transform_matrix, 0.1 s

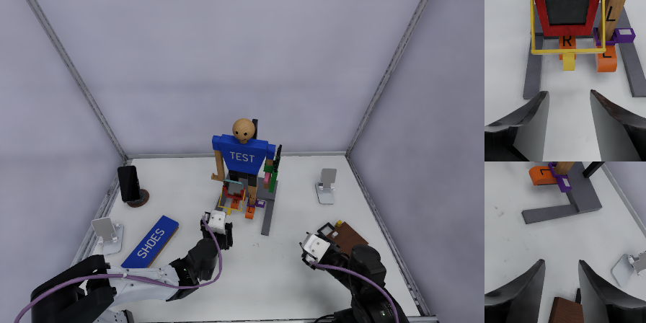R 217 -213 185, 77 58 -26, 62 -58 53, 36. L 300 40 140, 96 -25 -14, -25 -97 1, 41. Camera -79 -18 836, 69 -1 -72, -2 -100 0
right matrix: -0.153 0.615 0.773 0.217 0.572 -0.583 0.577 -0.213 0.806 0.531 -0.262 0.185; gripper: 0.036
left matrix: 0.139 -0.249 0.958 0.300 -0.024 -0.968 -0.248 0.040 0.990 0.011 -0.141 0.140; gripper: 0.041

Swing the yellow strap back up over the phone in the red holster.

right matrix: -0.021 0.550 0.835 0.230 0.511 -0.712 0.482 -0.230 0.859 0.437 -0.266 0.213
left matrix: 0.140 -0.249 0.958 0.300 -0.025 -0.968 -0.248 0.040 0.990 0.010 -0.142 0.140; gripper: 0.040
